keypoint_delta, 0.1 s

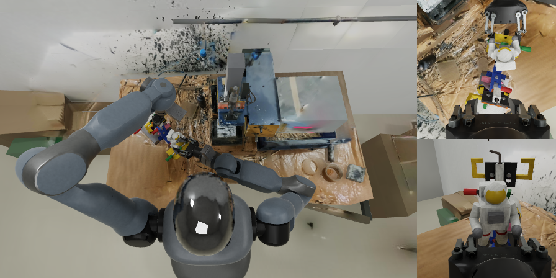R -169 1069 394, -78 38 50, 54 2 84, 52. L -207 909 446, -17 96 21, -54 8 -83, 55. Camera 1283, -1 93 36, 100 1 0

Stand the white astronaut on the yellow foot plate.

R490504506515501525496501489 L503505496503500485508504493
